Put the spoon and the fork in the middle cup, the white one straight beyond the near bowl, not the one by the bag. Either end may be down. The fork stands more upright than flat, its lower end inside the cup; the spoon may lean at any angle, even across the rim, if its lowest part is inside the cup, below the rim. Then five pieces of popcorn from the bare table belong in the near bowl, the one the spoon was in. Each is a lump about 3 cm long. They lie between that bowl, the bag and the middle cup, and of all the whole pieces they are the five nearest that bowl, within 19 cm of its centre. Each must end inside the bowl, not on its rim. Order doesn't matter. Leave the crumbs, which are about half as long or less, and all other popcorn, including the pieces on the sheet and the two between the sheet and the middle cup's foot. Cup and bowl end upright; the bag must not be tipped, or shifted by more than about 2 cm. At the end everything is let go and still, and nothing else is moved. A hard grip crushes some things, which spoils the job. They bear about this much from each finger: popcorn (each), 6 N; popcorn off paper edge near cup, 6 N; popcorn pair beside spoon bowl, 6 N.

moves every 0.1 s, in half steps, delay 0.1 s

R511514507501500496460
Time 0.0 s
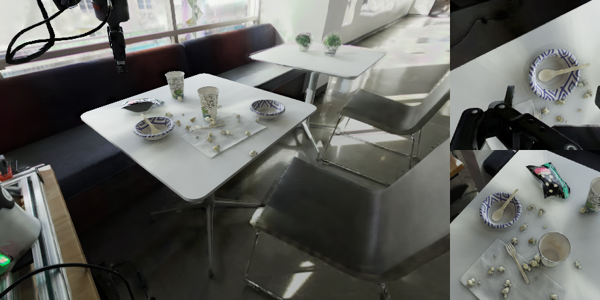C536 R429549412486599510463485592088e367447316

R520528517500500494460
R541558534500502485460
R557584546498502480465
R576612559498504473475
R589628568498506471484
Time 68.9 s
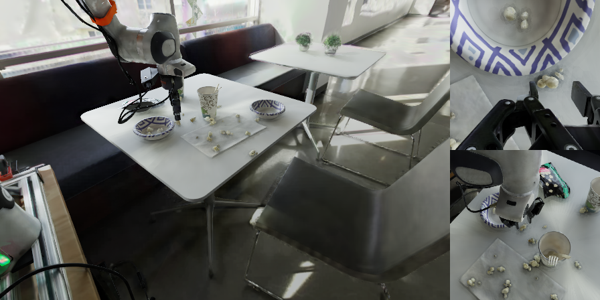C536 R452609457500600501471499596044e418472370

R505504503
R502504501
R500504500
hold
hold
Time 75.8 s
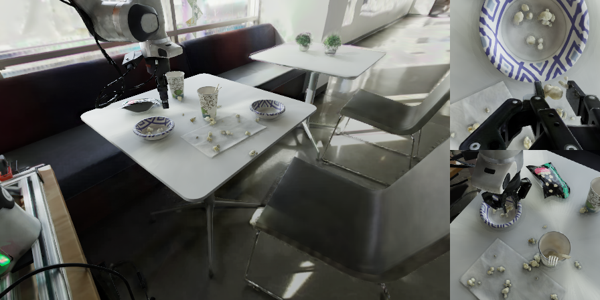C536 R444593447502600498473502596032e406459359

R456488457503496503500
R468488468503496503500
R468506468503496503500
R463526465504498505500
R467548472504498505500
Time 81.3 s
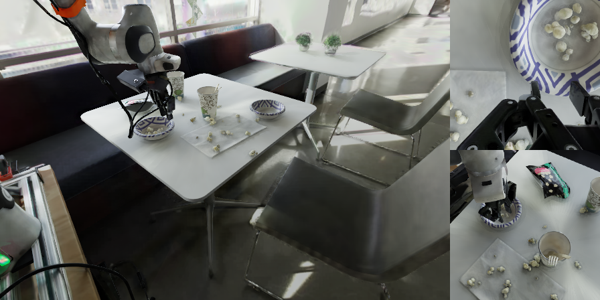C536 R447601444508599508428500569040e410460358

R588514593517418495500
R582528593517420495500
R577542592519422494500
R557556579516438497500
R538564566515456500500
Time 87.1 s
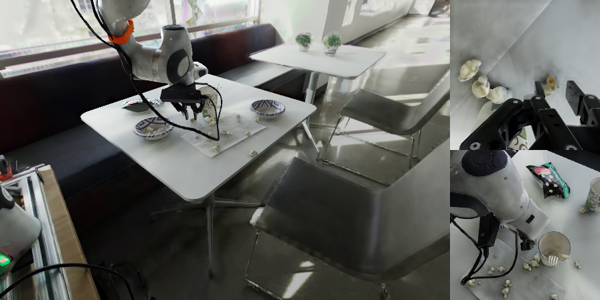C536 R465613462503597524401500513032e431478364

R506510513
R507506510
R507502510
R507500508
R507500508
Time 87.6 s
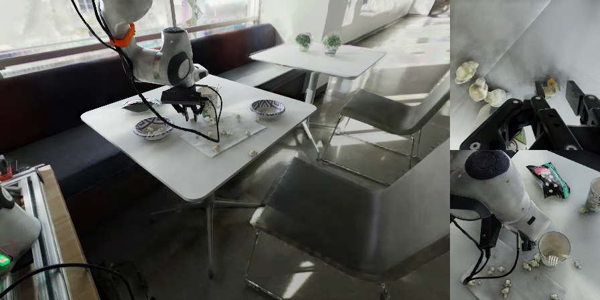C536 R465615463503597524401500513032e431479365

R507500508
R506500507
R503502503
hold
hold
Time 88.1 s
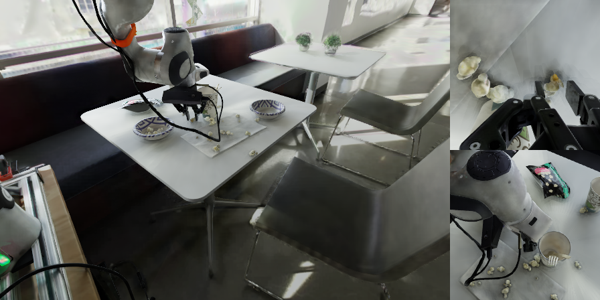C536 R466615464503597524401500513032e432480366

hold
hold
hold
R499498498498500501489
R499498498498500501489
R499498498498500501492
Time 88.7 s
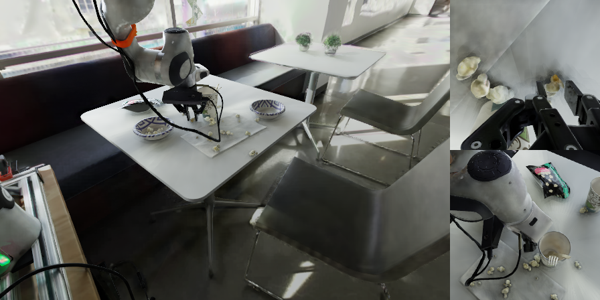C536 R466615464503597524401500513025e432480366

hold
hold
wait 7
R493482496
R488466493
R468436482496500501500
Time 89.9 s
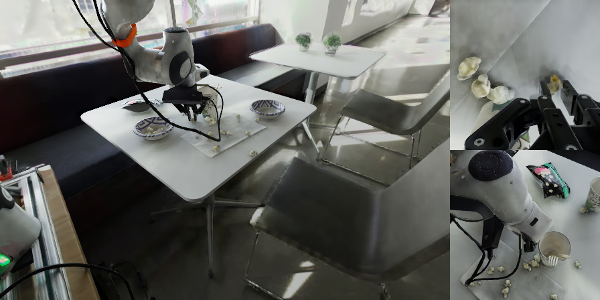C536 R466615464503597524401500513020e431479365

R450412471492500502500
R410416443482500503500
R381430421474502504500
R361460406470502505500
R354484401468502503500
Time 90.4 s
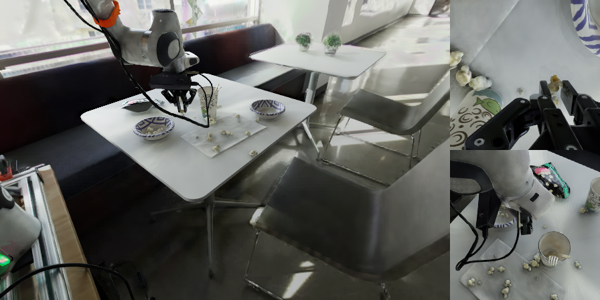C536 R454604461502599515401500513020e424471363

R379512415474502504500
R404534428480502502500
R441542449488502501500
R470544463494502502500
R493530477
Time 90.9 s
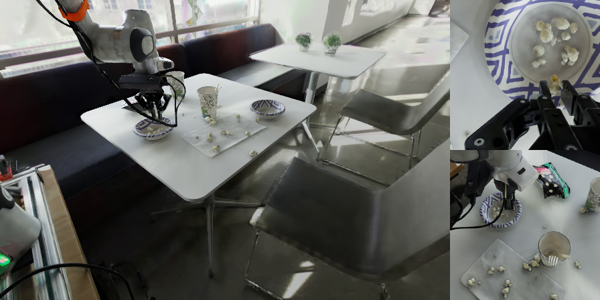C536 R434607449500600500401500513020e415465363

R503520489
R503514497
R501510502
R499510502
R498506501
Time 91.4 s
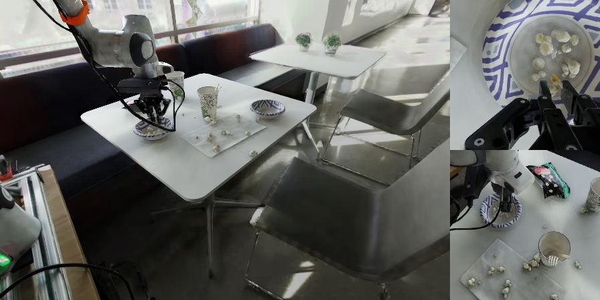C536 R434609447500600499401500514020e416465363

R498504501
hold
hold
hold
hold
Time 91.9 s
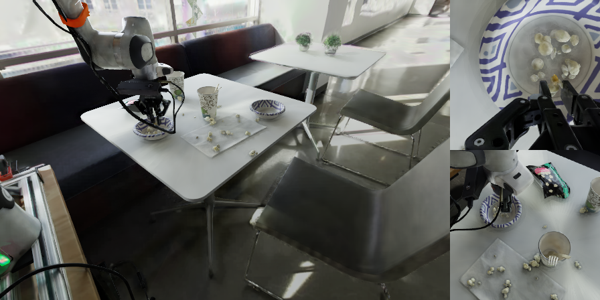C536 R433610447500600500401500514020e416465363

hold
R502498499500500500514
R502498499500500500514
R500498500500500500511
hold
hold
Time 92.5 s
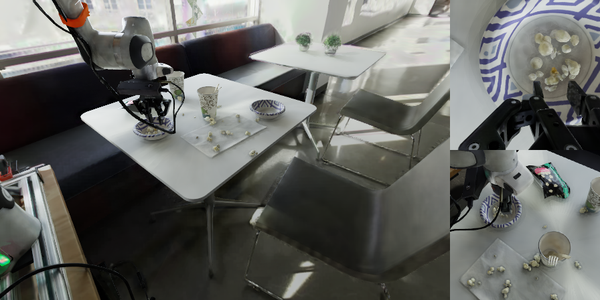C536 R434610447500600500401500514035e415465363

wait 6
R500476500
R500456500
R494410495
R486370488
R476348474
R469340459
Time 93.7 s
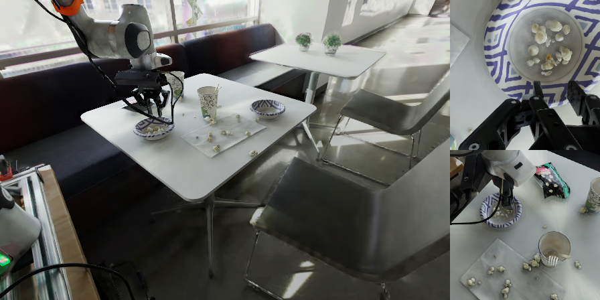C536 R433600449500600501401500515035e411461359

R469372453496494499500
R473404452496494499500
R481448458496496501500
R488478466495496504500
R493496475495496506500
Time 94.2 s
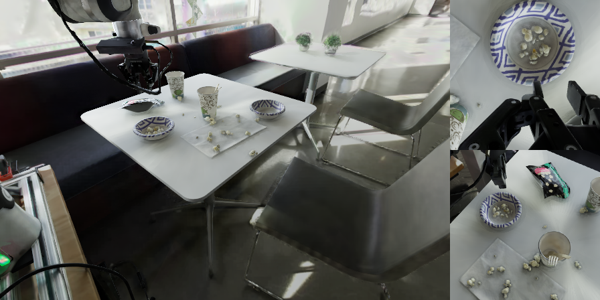C536 R429579446502600501401502515035e397452349

R494502481495496506500
R494502487497496505500
R493500490497496505500
R493500492
R496498495
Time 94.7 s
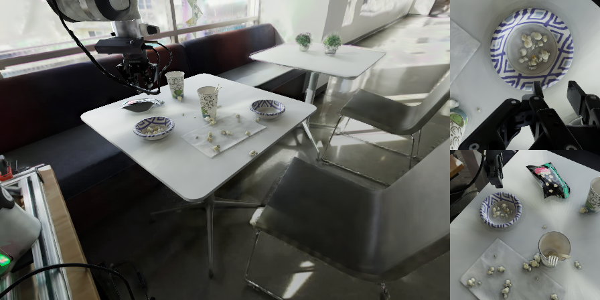C536 R429579444501600500401501514035e396451348

R497498497
hold
hold
hold
hold
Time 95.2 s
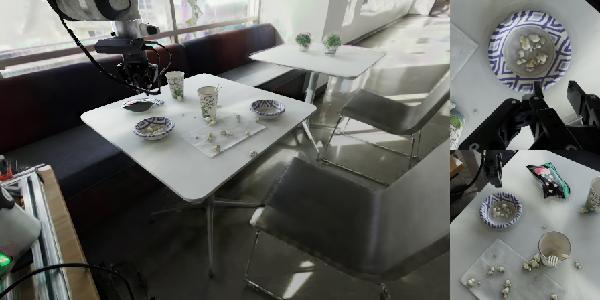C536 R428579443500600499401500513035e396451348

hold
hold
hold
hold
hold
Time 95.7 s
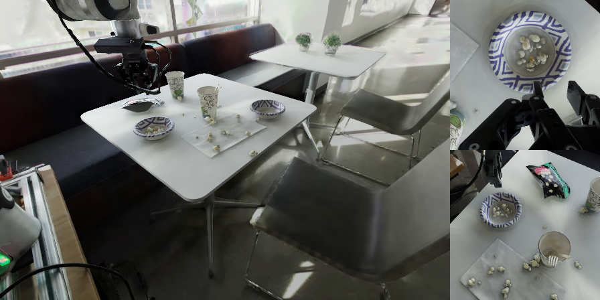C536 R429579443500600499401500513035e396451347

hold
hold
hold
hold
hold
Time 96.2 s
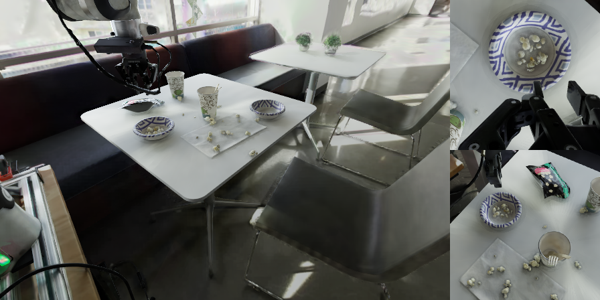C536 R429579443500600499401500513035e396451347

done
